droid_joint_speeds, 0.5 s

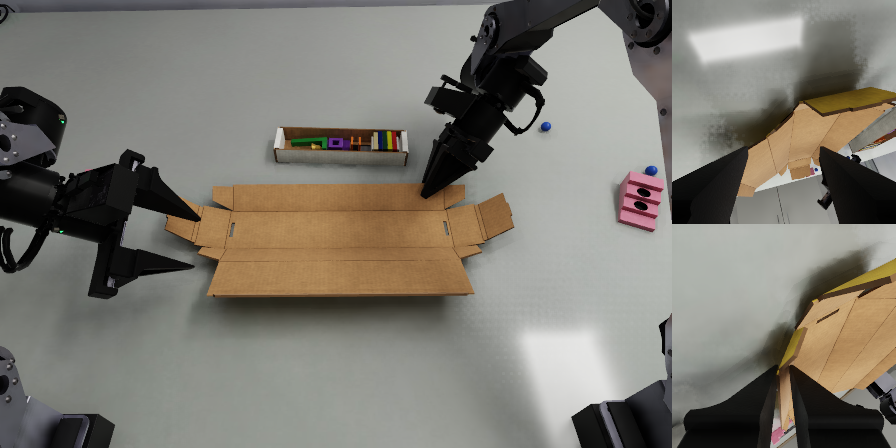R joints 8 142 98 -74 -39 -80, 331 -128 21, -45 57 -69, -84 1 55, 9. L joints 4 85 29 -24 44 96, 222 181 56, 17 -70 -70, 97 -1 24, 60. Camera -88 8 471, 62 -1 -78, -2 -100 0

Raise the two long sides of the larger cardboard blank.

[0.01, -0.08, -0.09, 0.02, -0.01, 0.01, 1.00, 0.00, 0.00, 0.00, 0.00, 0.00, 0.00, 0.31]
